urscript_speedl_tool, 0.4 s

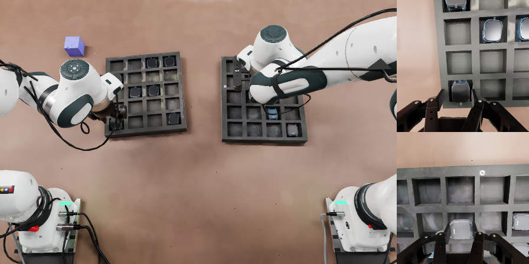R 201 972 511, 1 100 0, 2 0 100, 45. L -327 962 401, -1 100 2, 100 1 4, 57. Camera 1028, -1 94 34, 100 1 0

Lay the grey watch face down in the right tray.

speedl(in_tool([0.000, 0.000, 0.001, 0.00, 0.00, 0.00]), a=5) # right
rq_move(241) # right
speedl(in_tool([0.000, 0.001, 0.000, 0.01, 0.00, 0.00]), a=5) # left
rq_move(92) # left
